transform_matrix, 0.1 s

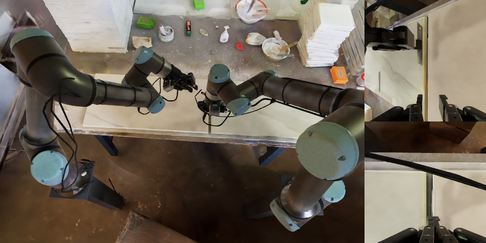R 342 -96 49, 0 0 -100, 0 100 0, 2. L 444 -8 96, 0 -70 -71, 0 71 -70, 28. Camera -198 11 1064, 43 2 -90, 6 -100 1
right matrix: -1.000 -0.002 0.002 0.342 -0.002 1.000 -0.001 -0.096 -0.002 -0.001 -1.000 0.049; gripper: 0.002
left matrix: -1.000 0.003 -0.002 0.444 0.003 0.709 -0.705 -0.008 -0.001 -0.705 -0.709 0.096; gripper: 0.028

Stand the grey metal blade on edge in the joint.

right matrix: -1.000 -0.002 0.001 0.338 -0.002 1.000 0.000 -0.097 -0.001 0.000 -1.000 0.048; gripper: 0.000
left matrix: -1.000 0.003 -0.003 0.444 0.005 0.709 -0.705 -0.008 0.000 -0.705 -0.709 0.096
